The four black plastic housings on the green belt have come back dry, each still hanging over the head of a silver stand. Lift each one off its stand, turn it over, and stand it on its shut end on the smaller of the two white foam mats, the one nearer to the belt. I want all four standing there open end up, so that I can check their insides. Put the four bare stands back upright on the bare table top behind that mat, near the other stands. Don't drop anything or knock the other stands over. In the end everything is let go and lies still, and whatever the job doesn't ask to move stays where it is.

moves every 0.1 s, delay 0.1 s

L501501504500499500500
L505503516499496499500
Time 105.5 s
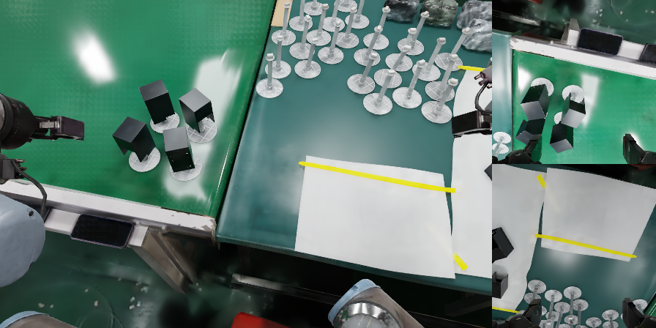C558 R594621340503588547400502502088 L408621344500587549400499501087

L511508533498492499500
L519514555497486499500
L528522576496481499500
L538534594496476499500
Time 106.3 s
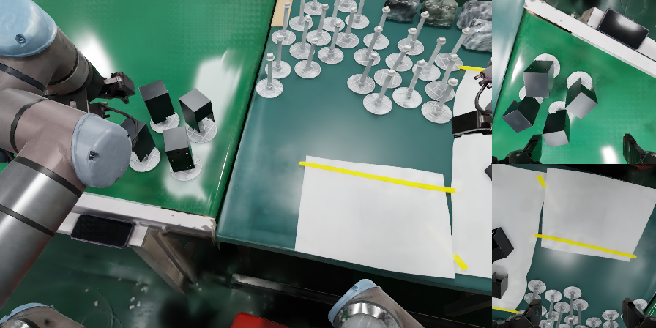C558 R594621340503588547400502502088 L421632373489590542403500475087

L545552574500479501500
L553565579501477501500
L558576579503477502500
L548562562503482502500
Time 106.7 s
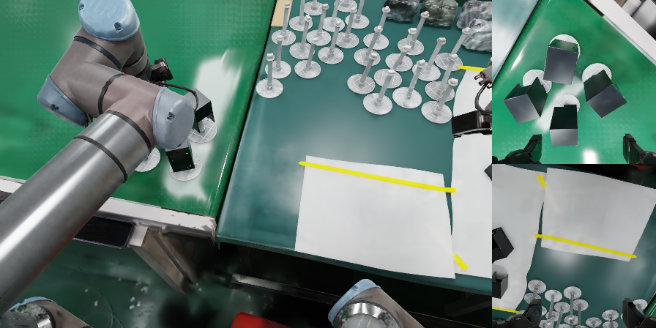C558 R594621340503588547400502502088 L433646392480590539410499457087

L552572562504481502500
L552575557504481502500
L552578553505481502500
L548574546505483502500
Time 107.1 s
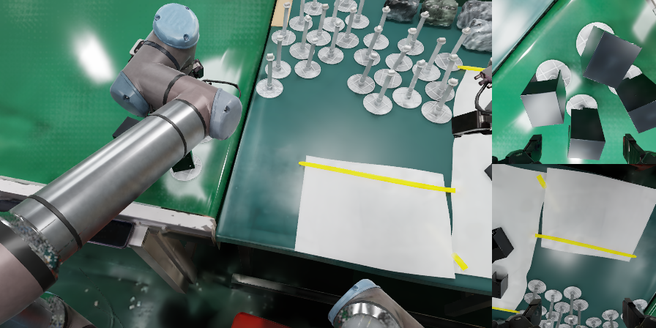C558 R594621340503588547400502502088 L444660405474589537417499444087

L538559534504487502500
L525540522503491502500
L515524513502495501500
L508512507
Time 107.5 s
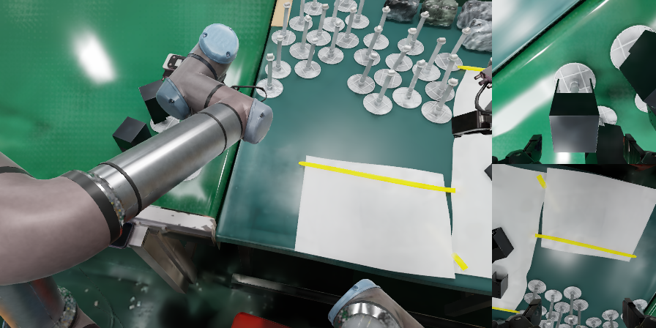C558 R594621340503588547400502502088 L456677416467587537426500433087

L504506504
L503503502
L502501501
hold
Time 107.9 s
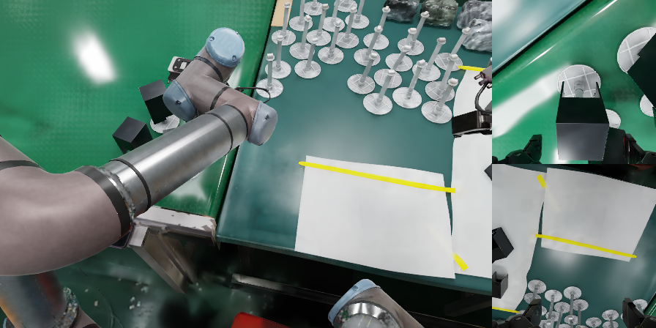C558 R594621340503588547400502502088 L457680417466587537427500432087

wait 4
R499503501499501501500 L498502501
R498505501498502502500 L497505502
R495510503496506505500 L495509504
R493515504493508508500 L492514505
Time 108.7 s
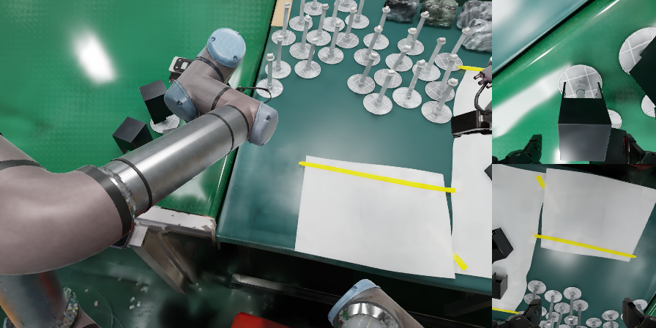C558 R594621340503588547400501503088 L457680417466587537427501432087

R491518505491511511500 L490518506
R490520505490513512500 L489520507
R490521505489514513500 L489521507
R490521505489514513500 L489521507
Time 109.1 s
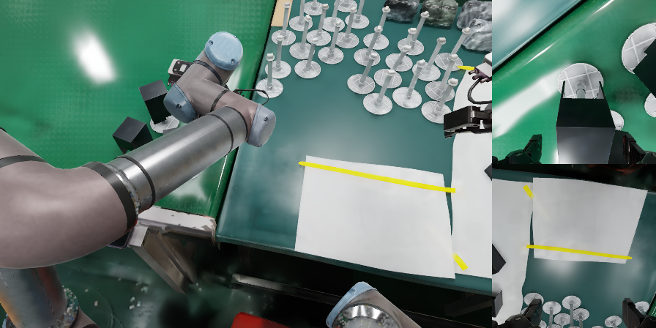C558 R592625341499591541401494511088 L456683419466586537427501432087

R490521506488514514500 L489521507
R490521506488514514500 L489520507
R489521506488515514500 L490517506499500500460
R489521506488515514500 L492514505499500500460
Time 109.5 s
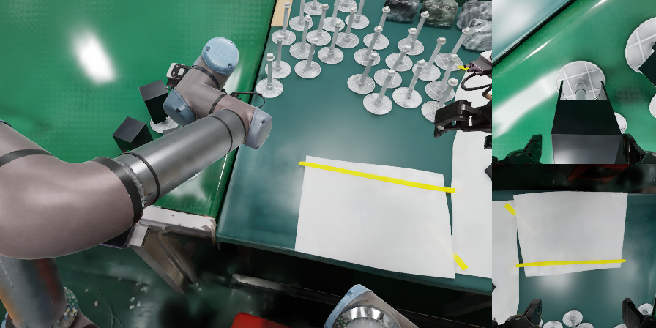C558 R590631343492594533404484524088 L453688421466586537427501432087

R489521505488515514500 L494510503499500500460
R489521505488515514500 L496507502
R489521506488514514500 L497504501500500500460
R489521506488514514500 L498503500500500500460
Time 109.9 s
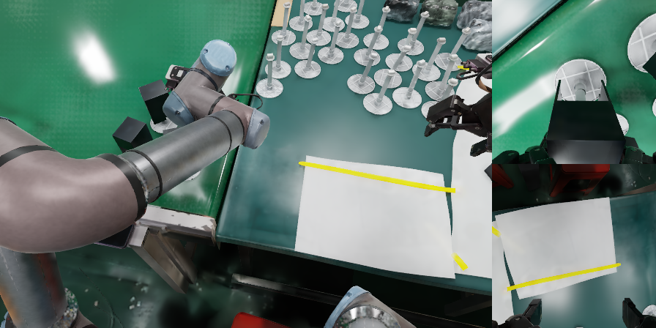C558 R587636344484595526411475537088 L452690422466587537427500432063

R489521506488514514500 L498500499499500500460
R489521506488515514500 L498497499499500500460
R489521506488515514500 L498491499
R489520506489515514500 L498485499
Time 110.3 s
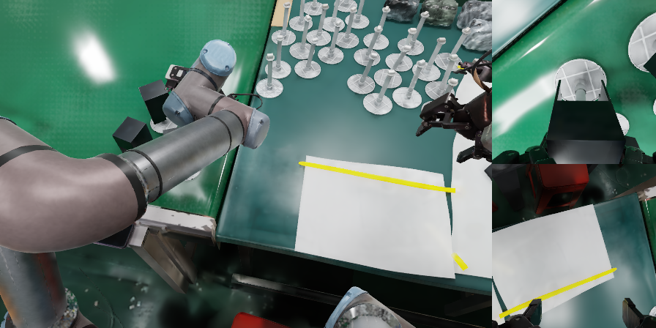C558 R585640345477595519418470549088 L452690422466587537427501432063

R489520506489515514500 L499479499
R489520506489514514500 L499475500
R489521506488514514500 L499474500
R489522506488514514500 L499474500
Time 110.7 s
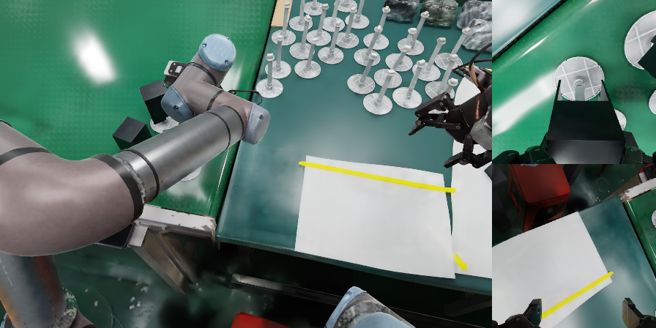C558 R582646347466593514430465562088 L452687422466587536427500432063

R489522506488515514500 L499474500
R489521506488515514500 L499474500
R489521506488515514500 L499473499
R489521506488515514500 L499473499
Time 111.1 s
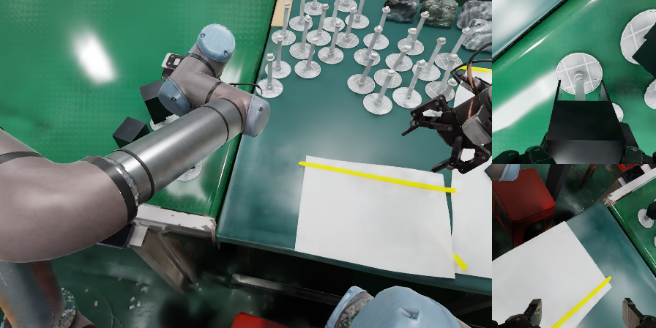C558 R580650348458590510441464572088 L452681422466587536427500432063

R489521506488515514500 L499473499
R489521506488515514500 L499473500
R489521506488515514500 L499473500
R489521507488515514500 L499473500
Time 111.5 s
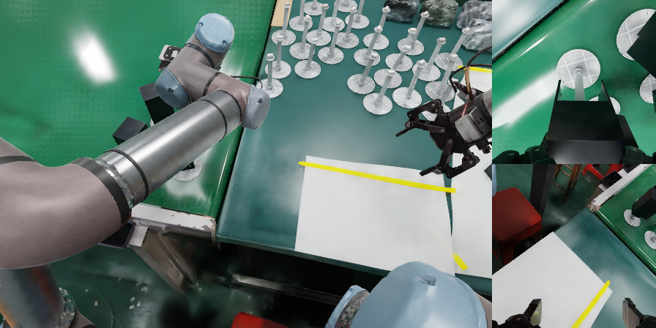C558 R577656350447585508456465583088 L452675422466587536427500432063

R489521507488515514500 L499473500
R489521507488514514500 L499473499
R489521506488514515500 L499474499
R489521506488514515500 L499474499
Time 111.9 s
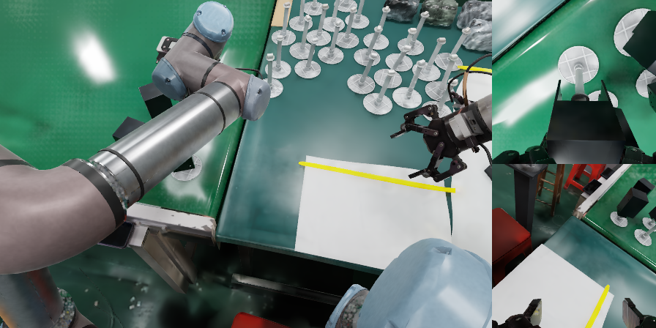C558 R575661352439579507471469591088 L452669422466587536427500432063

R489521506488515515500 L499474499
R489521506488515514500 L499474500
R489521506488515514500 L502476498
R490520506489514513500 L504478496499500498490
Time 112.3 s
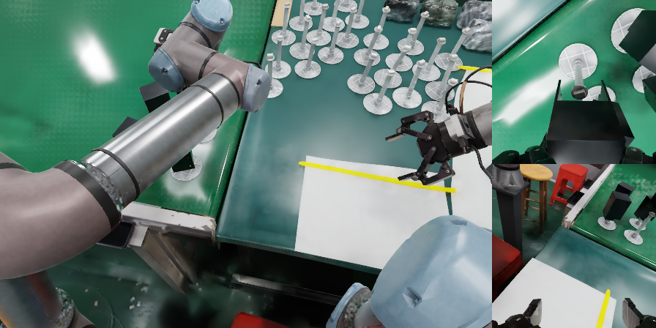C558 R572666353430571508486475596088 L452663422466587536427500432063

R492516505491511511500 L505483496
R493515505492510510500 L508485494497498494490
R493514505492509509500 L510488494496497491490
R493513505492509509500 L510489493495496489490
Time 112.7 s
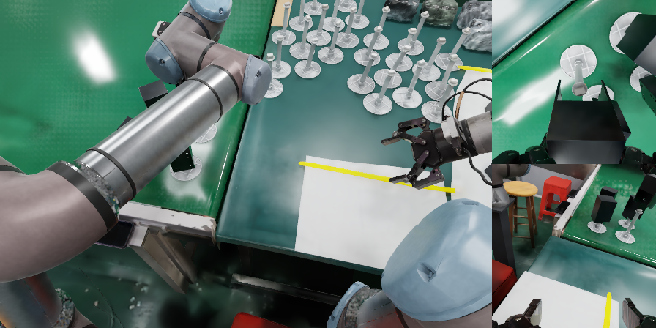C558 R570670355424564510498482598088 L453659421468588535427500432063

R495510504494507507500 L507491494495496490490
R495510504494507506500 L507492494495496490490
R496509503495507506500 L507493495495496489490
R496509503495507506500 L507494495494496489490
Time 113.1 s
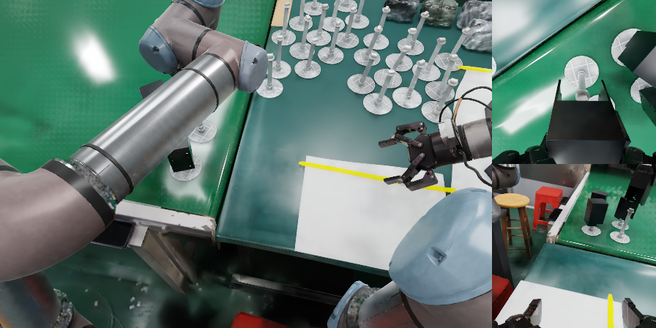C558 R569673356421560512505487599088 L456656420474592530429503430063

R496509503495506506500 L507495495494496489490
R496508503496506505500 L507495495494496490490
R496507503496505505500 L506496496495497491490
R497507502496505504500 L505496496495497492490
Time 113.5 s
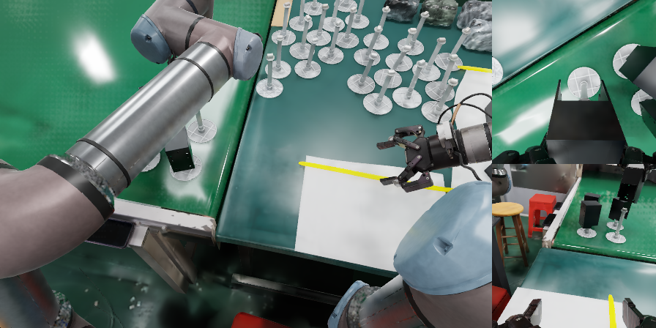C558 R568675356419557514511492599088 L457655418481595525432506427063

R497506502497504504500 L505497496496497492490
R497506502497504504500 L504497497496498493490
R498505502497503503500 L504497497497498494490
R498505502498503503500 L503497497497498494490
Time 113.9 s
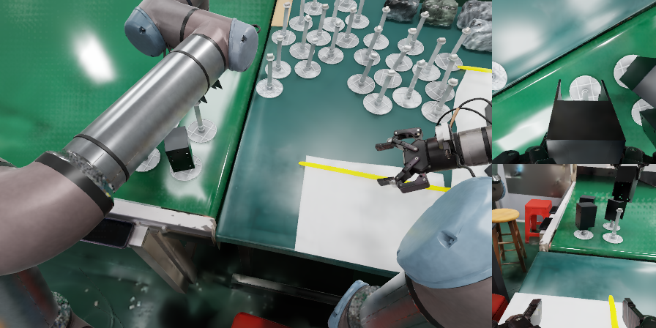C558 R567676357417554515514495599088 L459654417487597521434507425063

R498504502498503503500 L503498497497498495490
R498504501498503503500 L502498498497498495490
R498504501498503502500 L502498498497498495490
R498504501498502502500 L502498498498498496490
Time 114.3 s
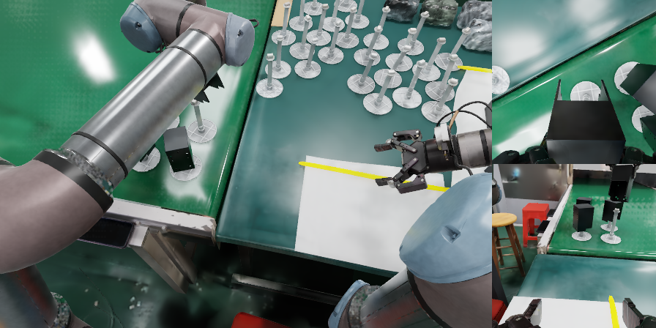C558 R566677357416553516517496599088 L460653417491598519435508424063

R499504501498502502500 L502498498498498496490
R499504501 L502498498498499497490
R499504501 L502499498498499497490
R498504502499502502500 L502499498498499497490
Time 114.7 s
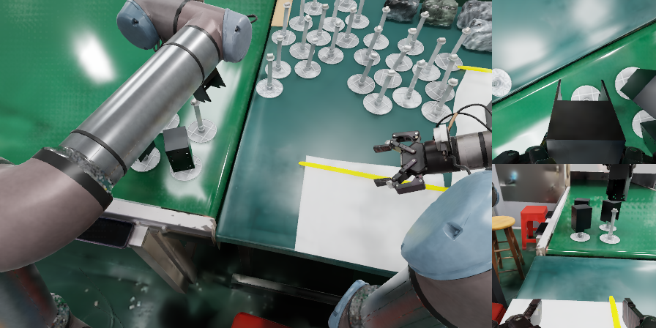C558 R566678357416551517518498598088 L460653416494598517436509423063

R498504502 L502499498498499497490
R498503502498502502500 L502498498498499497490
R499503501 L502499498
R499502501
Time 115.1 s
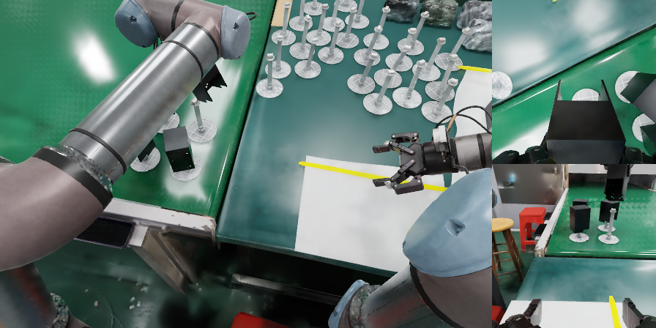C558 R566679358415550517520499598088 L461652416496599515437509423063

hold
hold
hold
hold
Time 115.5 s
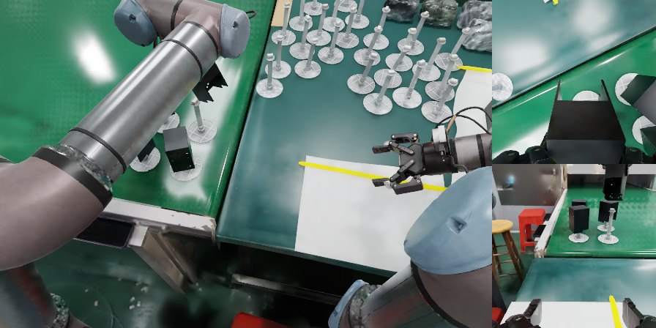C558 R565679358415550517520500598088 L461652416497599514438509422063

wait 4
L503501501501499499490
L511507502501498497490
L525515503501496493490
L542525504501494488490
L561534504501491483490
L577542502501489478490
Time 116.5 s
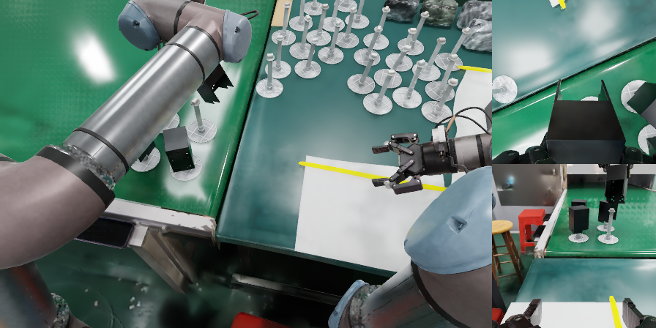C558 R565679358415550517520501598088 L466655416502599515441513421063

L591547498500487473490
L601551492498487469490
L609551484495486466490
L613550474493487464490
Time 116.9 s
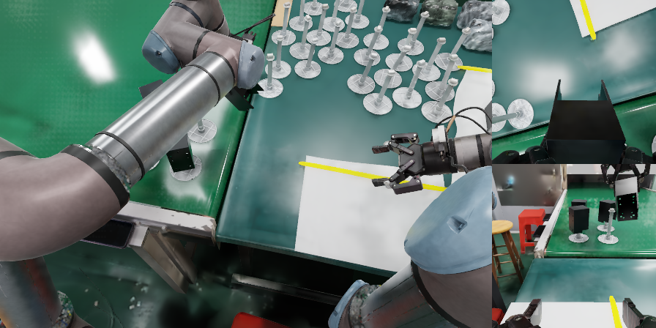C558 R565679358415550517520501598088 L486666416521597516453524415063

L613547463490488463490
L611542452487490462490
L605536442484492462490
L596530432482494464490
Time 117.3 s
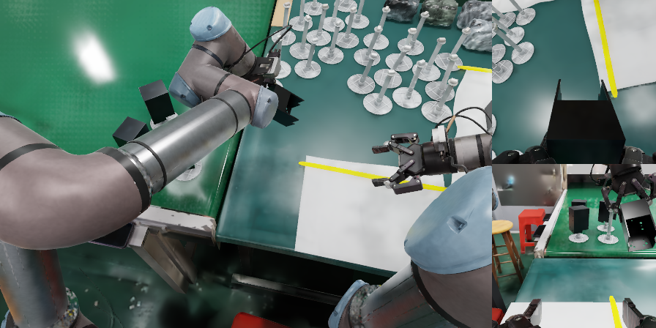C558 R565679358415550517520501598088 L513678408548587512471528409063

L585524424480496466490
L573518419479499468490
L561513416479501471490
L549508417479503475490
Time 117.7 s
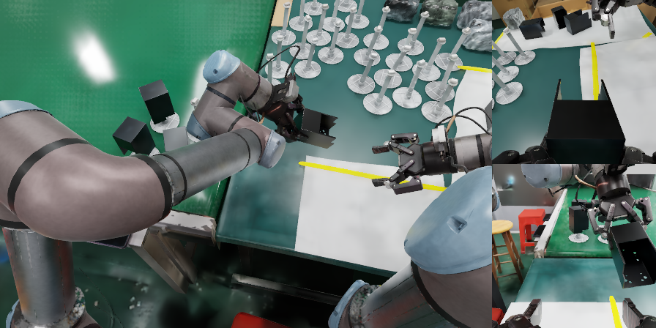C558 R565679358415550517520501598088 L532684393568573503482521404063

L538505421481504478490
L528502429483505482490
L520501441486504486490
L513500456490504490490
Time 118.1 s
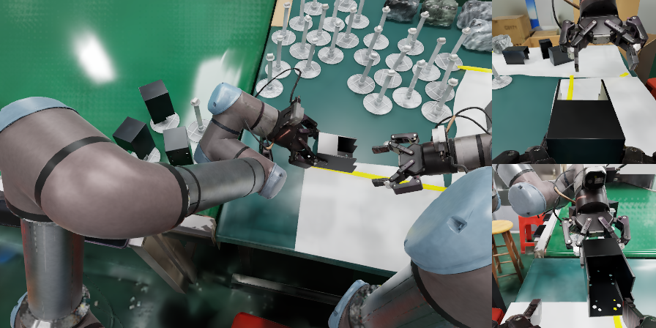C558 R565679358415550517520501598088 L544686371582556489482506402063

L507500471493503494490
L504500483496502497490
L502500490
L501500495
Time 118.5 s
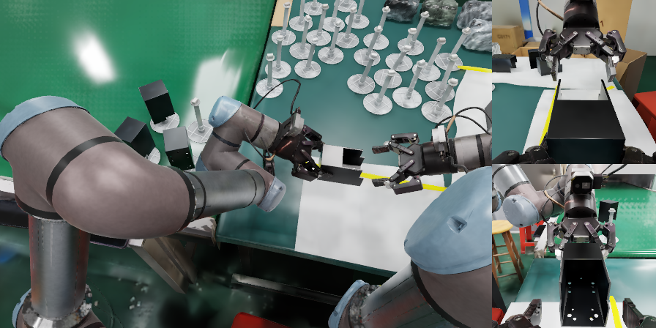C558 R565679358415550517520501598088 L546685363585550483480501402063

L501501497
L501500498
hold
hold
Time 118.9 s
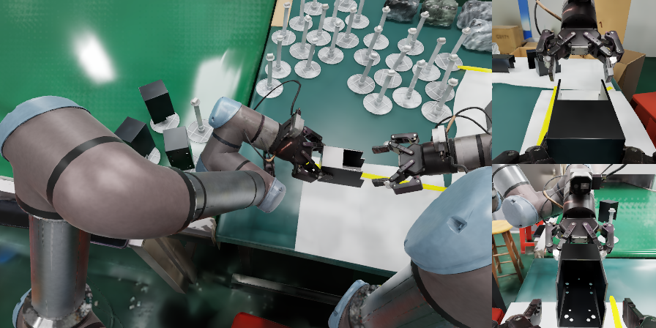C558 R565679358415550517520501598088 L546686362585549482480500402063

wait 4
R498501500
R496503501
R491506501
R487508502
R484510503
R482511503
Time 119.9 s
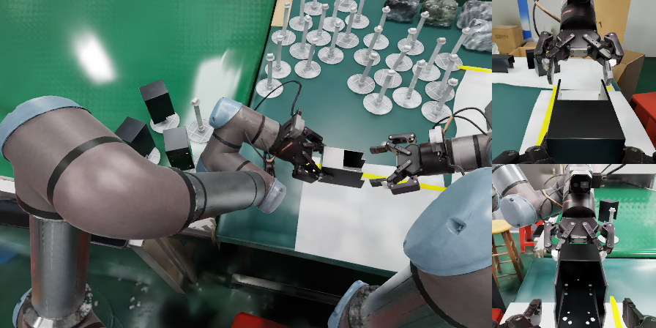C558 R564680358415550517520500598088 L546686362585549482479500402063

R481512503
R481513503
R481513503
R482513503
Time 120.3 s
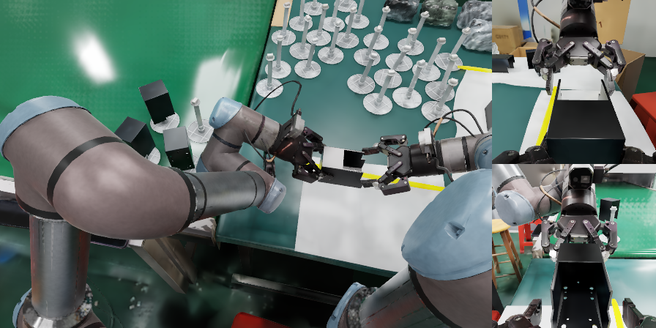C558 R560683359415550517520500598088 L546686362585549482479500402063

R484511503500500500460
R487509502500500500460
R491506501500500500460
R494504501
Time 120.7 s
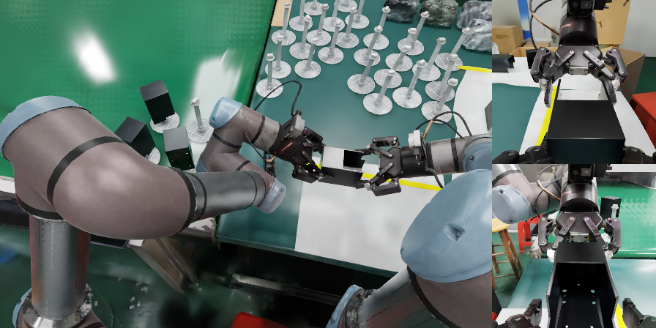C558 R556686360415550518520500598083 L546686362585549482479500402063

R497502500500500501460
R498501501500500501460
R502501500500500498460 L498498499501500502524
R505501499499500495460 L496496499501500505524
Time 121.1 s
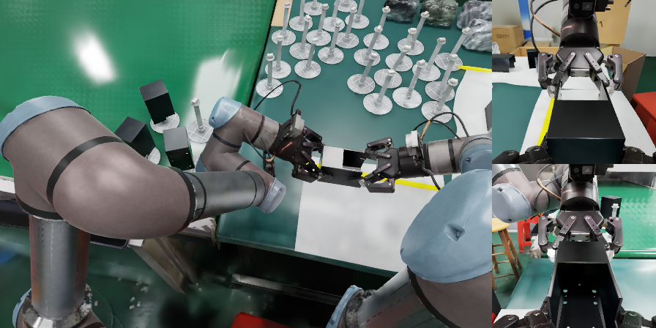C558 R555686360415550518520500598064 L546686363585550482480500402063

R511501498498500487490 L491494500502500512524
R518502497497500480490 L486491501503500519524
R516502498497500482490 L487493501503500517522
R517501497497500479490 L486492501504500521506
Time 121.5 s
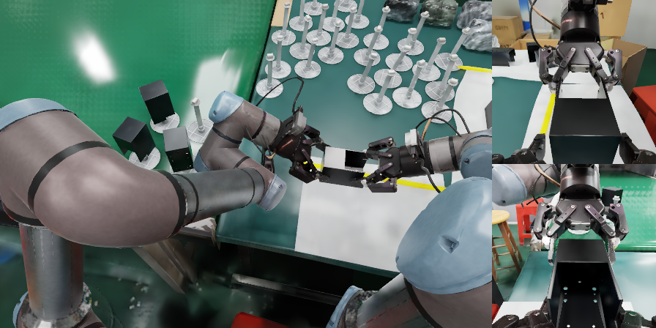C558 R557687360420557516520500598063 L544684363581556483480500402084

R518501498497500478490 L485491501504500522500
R516501498497500480490 L487492501504500520500
R516499498497500479490 L486492501504501521500
R515497498497500480490 L487492501504501521500
